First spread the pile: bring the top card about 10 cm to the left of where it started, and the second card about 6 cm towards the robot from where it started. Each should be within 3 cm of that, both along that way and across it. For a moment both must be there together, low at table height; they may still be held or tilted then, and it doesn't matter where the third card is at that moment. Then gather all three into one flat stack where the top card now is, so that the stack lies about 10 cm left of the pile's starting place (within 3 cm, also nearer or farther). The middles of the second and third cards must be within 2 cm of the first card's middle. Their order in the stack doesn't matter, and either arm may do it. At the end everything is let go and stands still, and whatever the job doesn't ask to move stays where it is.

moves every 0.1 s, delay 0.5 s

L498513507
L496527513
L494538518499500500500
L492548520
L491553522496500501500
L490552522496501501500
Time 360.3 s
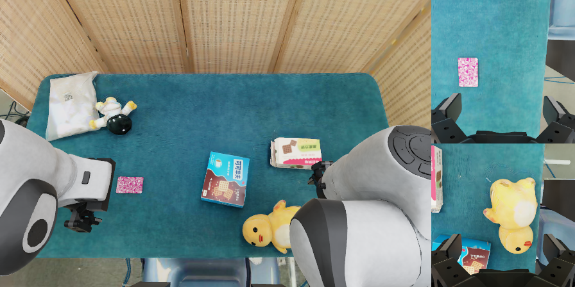C569 R557647269503600498502498400085e557562152 L435648271501600497499497400085e431561155

L489552522496501501500
L488552522497502501500
L488549522497502502500
L488549521497502502500
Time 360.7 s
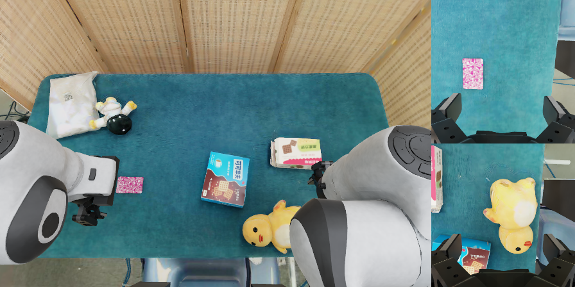C569 R557647269503600498502498400085e557562152 L434657276502600498500498400085e431558163

L488549522497502502500
L488548522497502502500
L487549523497502502500
L487550523497502502500
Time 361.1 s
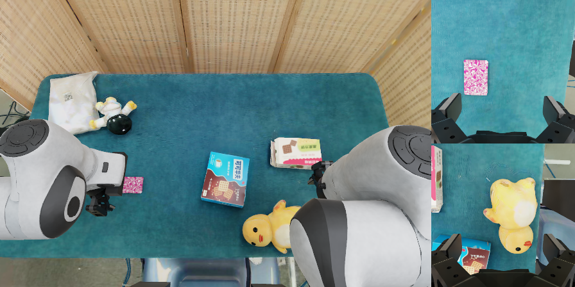C569 R557647269503600498502498400085e557562152 L432671282502600496500496400085e431555178

L488550522498502502500
L488551521498502501500
L489552519498502501500
L490549518497502501500
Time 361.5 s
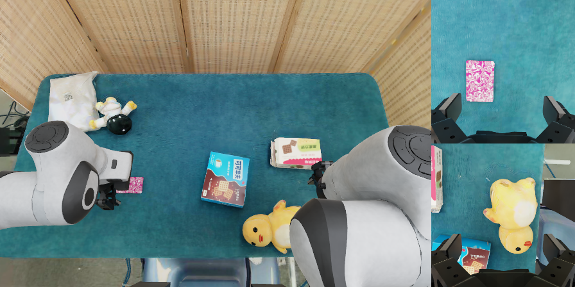C569 R557647269503600498502498400085e557562152 L431684286502600494501494400085e431554193

L492538514498502501500
L493534512
L494529510
L494526507
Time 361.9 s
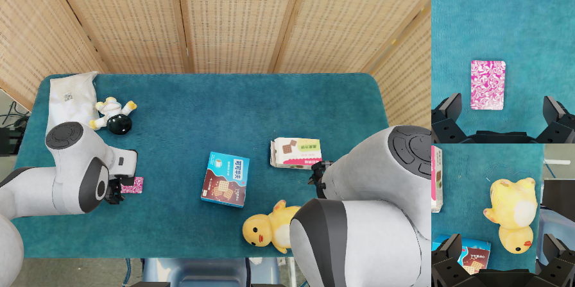C569 R557647269503600498502498400085e557562152 L429697291501600493501493400085e431556208

L495523506
L495521505
L495518505
L496517505
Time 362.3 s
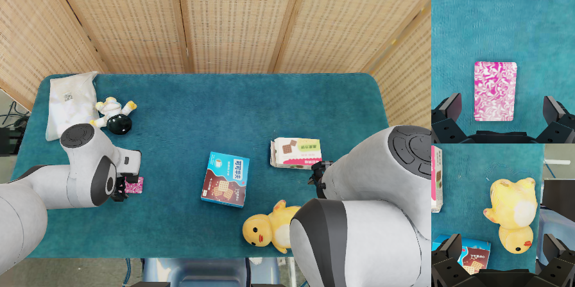C569 R557647269503600498502498400085e557562152 L428706294500600491500491400085e431559219

L496516505
L496516505
L496516504
L496513504
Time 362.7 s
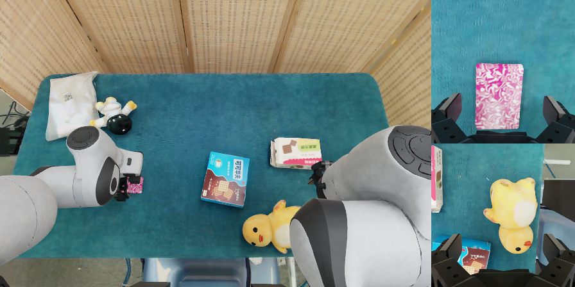C569 R557647269503600498502498400085e557562152 L427712295500600491500491400085e432562224

L497510503
L497508503
L497506503
L497506503
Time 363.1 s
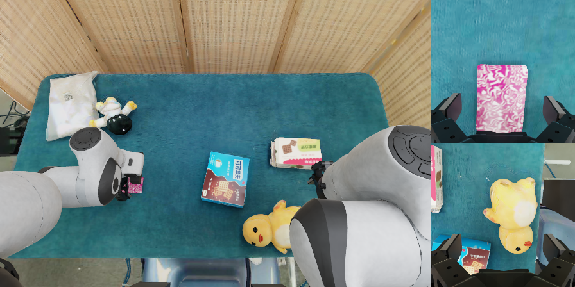C569 R557647269503600498502498400085e557562152 L427715295500600491500491400085e432563227

L497506502
L498506502
L499505501
L500503501
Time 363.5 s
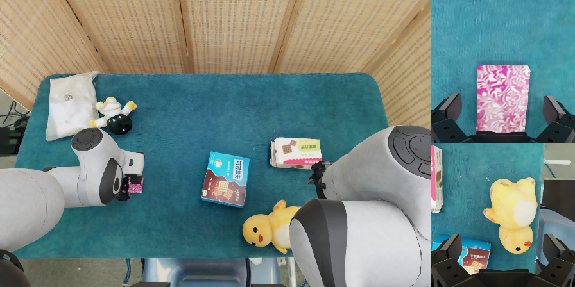C569 R557647269503600498502498400085e557562152 L427716296500600491500491400085e431564229

L502501501
L502499501
L502498500
L502498499
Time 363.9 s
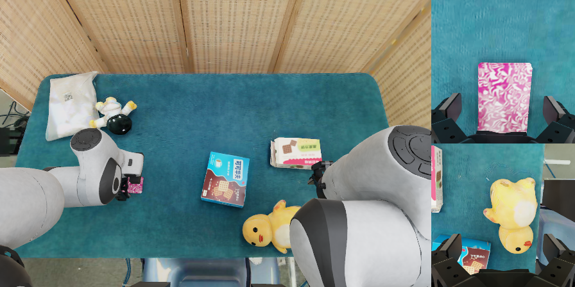C569 R557647269503600498502498400085e557562152 L426717296499600491499491400085e431564229

L501499499
hold
hold
hold
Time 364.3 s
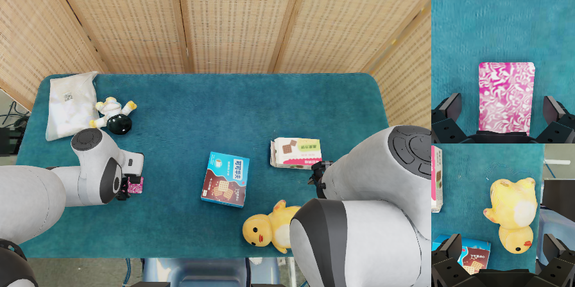C569 R557647269503600498502498400085e557562152 L426717296500600491498491400085e431565230

hold
hold
hold
hold
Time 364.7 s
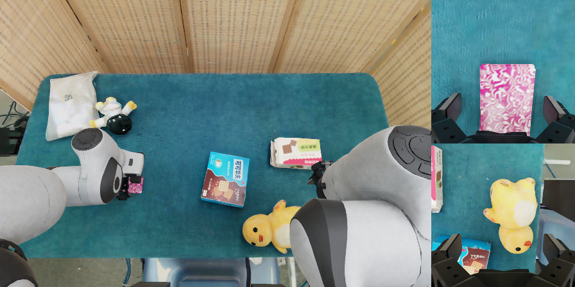C569 R557647269503600498502498400085e557562152 L426717296500600491499491400085e431565230

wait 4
L498500499500500500493
L495501499500500500493
L495502499500500500487
L496502499500500500494
L498502499500500500494
L499502499
L500502499
L500502499
L500502499
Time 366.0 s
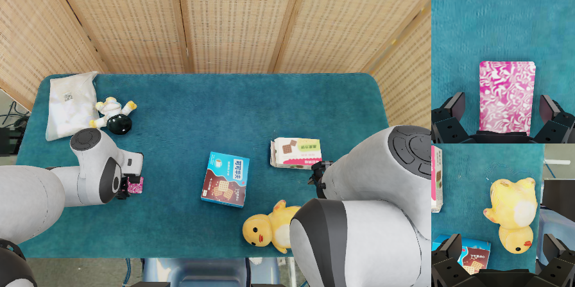C569 R557647269503600498502498400085e557562152 L425717296500600491499491400072e431565230

L500502500
hold
hold
hold
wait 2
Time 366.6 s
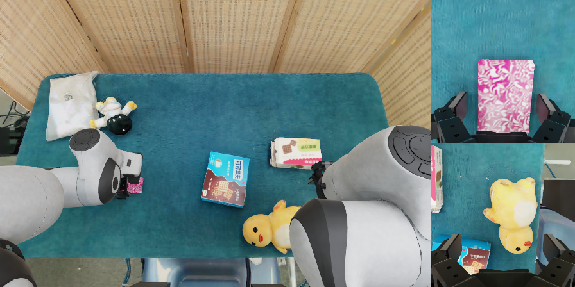C569 R557647269503600498502498400085e557562152 L425718296500600491499491400072e431565231

L500502501
L500502501
hold
hold
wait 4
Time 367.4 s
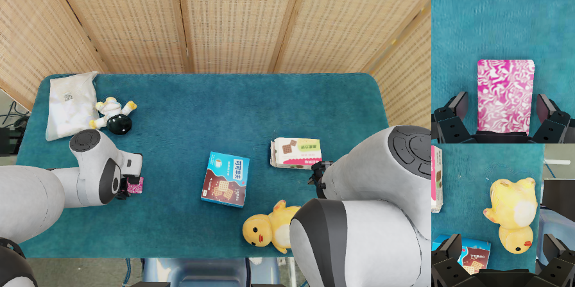C569 R557647269503600498502498400085e557562152 L425718296500600491499491400072e431565231

hold
hold
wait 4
L500500500499500500494
L499500500499500500494
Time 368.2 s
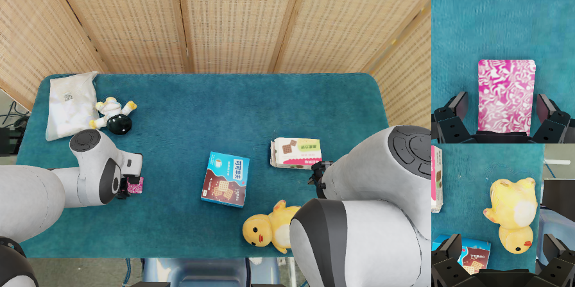C569 R557647269503600498502498400085e557562152 L425718296500600492499492400072e431565231

L499500500499500500489
L499501498499500500494
L499501497499500500487
L499502495499500500492
L499502495499500500493
L499503493
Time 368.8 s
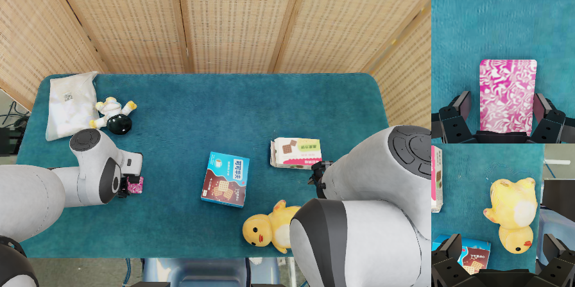C569 R557647269503600498502498400085e557562152 L425718297500600492499492400066e431565231

L499503493
L499503493
L499503494
L499503493
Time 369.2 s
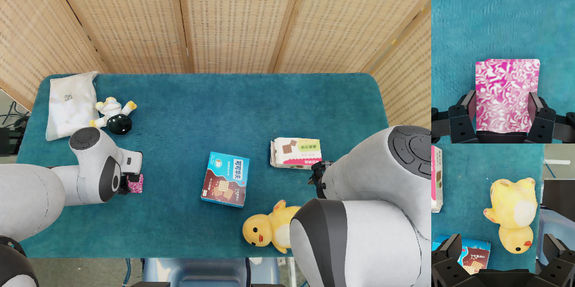C569 R557647269503600498502498400085e557562152 L425718298500600492499492400053e431565231

L499503494
L499503494
L499503494
L499503494
L499503494
L499503494
L499503494
L499503494
L499503494
L499503494
L498483494
L497464494
L482461494
L468460498
L468468500
L461477499
L458485498
L466489498
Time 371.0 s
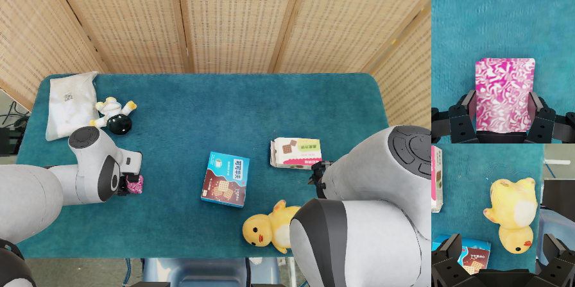C569 R557647269503600498502498400085e557562152 L424715296500599489499489401053e430564229

L466494499
L469498501
L471501503
L474502504
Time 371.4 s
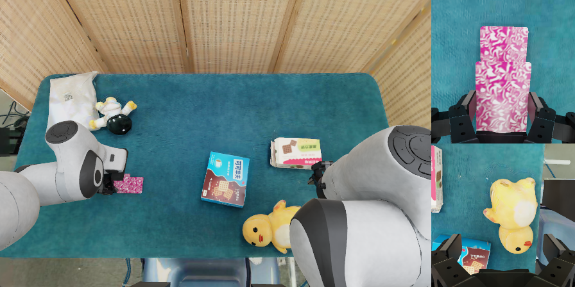C569 R557647269503600498502498400085e557562152 L413709296501599490499490401053e428562224

L482506507
L489508509
L494509511
L497508511503500501500
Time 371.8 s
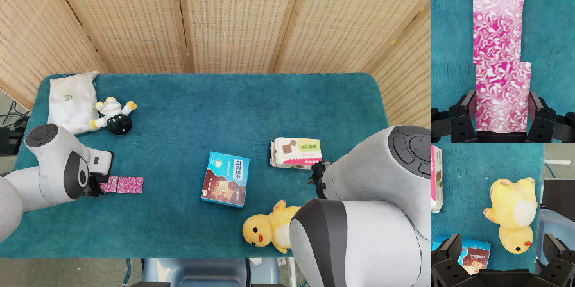C569 R557647269503600498502498400085e557562152 L404710294501599490499490401053e426562224

L497507512503500501500
L497506512503500501500
L498504512504500501500
L498503512504500501500
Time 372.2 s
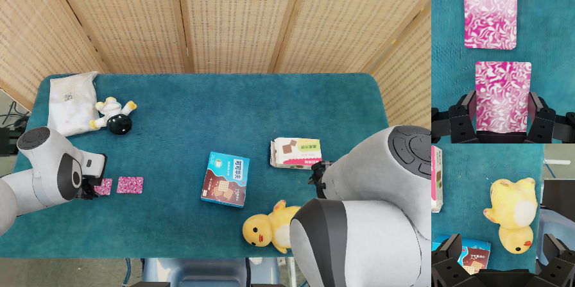C569 R557647269503600498502498400085e557562152 L401712292501599489499489401053e424563226

L499503512504500501500
L499501512504500500500
L499499512504500500500
L499497512504500500500
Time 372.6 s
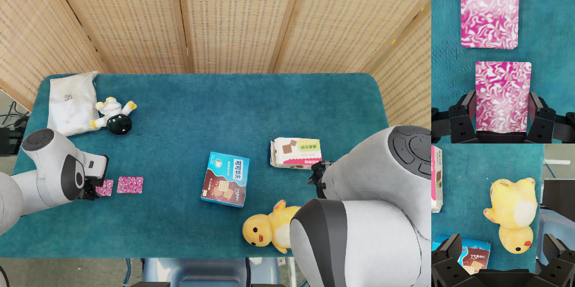C569 R557647269503600498502498400085e557562152 L400715292501599488499488401053e424564229

L499497512504500501500
L499497512504500501500
L499497512504500501500
L499497512504500501500
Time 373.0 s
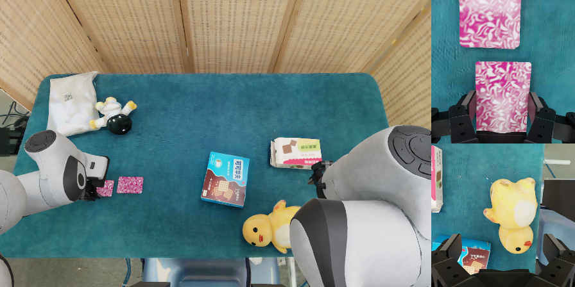C569 R557647269503600498502498400085e557562152 L400717292501599488499488401053e424565230

L499497512504500501500
L499497512504500501519
L499496512504500501519
L499496512504500501519
L499496510503500500506
L500485506
L501475503
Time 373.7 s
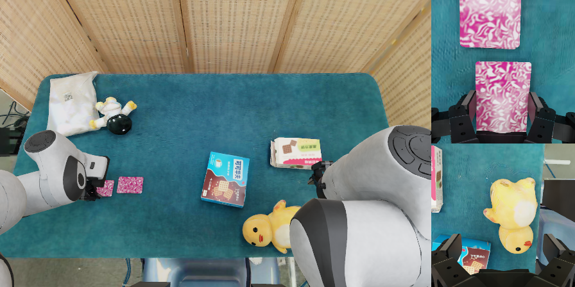C569 R557647269503600498502498400085e557562152 L400717292501599488499488401053e424565230

L516474500501500500500
L531475495502500500500
L534479492
L543485488501498500500
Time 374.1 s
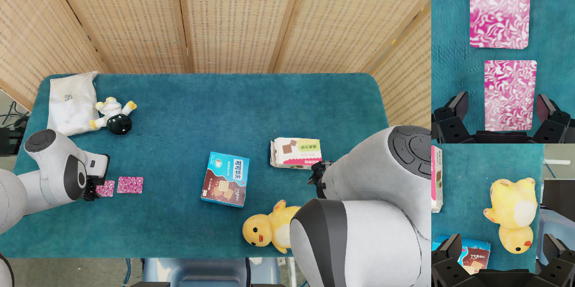C569 R557647269503600498502498400085e557562152 L400716295500600491499491400072e424565230

L546489486502498500500
L539491486502498501500
L537497487503498501500
L533500488503497501500
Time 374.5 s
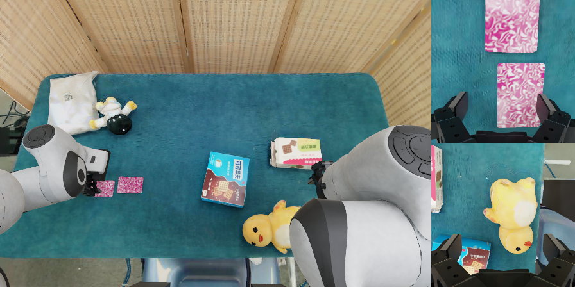C569 R557647269503600498502498400085e557562152 L404712299500600494497494400072e425564228

L530502489503497501500
L527502489502497501500
L518505491
L510508492
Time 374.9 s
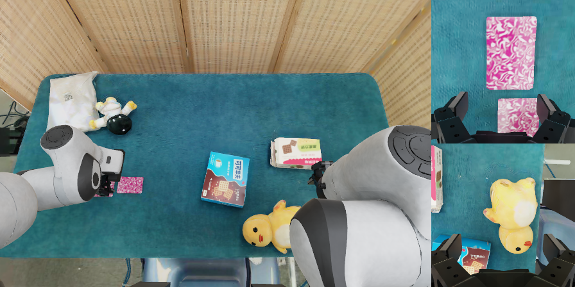C569 R557647269503600498502498400085e557562152 L415711298501600495497495400072e428562226

L504510493
L502510493
L502511494
L502510494
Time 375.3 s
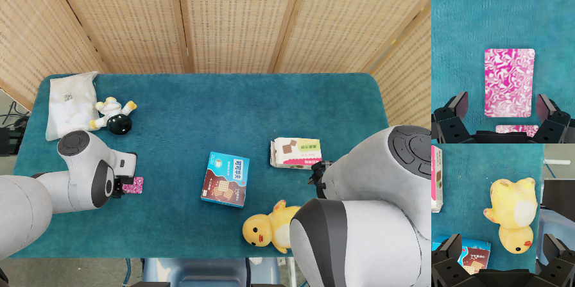C569 R557647269503600498502498400085e557562152 L424713297500600498498498400072e430562226

L502509495
L502508495
L502507496
L502505496
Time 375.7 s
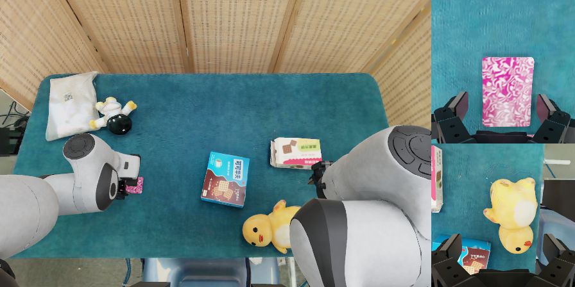C569 R557647269503600498502498400085e557562152 L425715297500600498498498400072e430563227

L503503497
L503501497
L503500497
L503500498
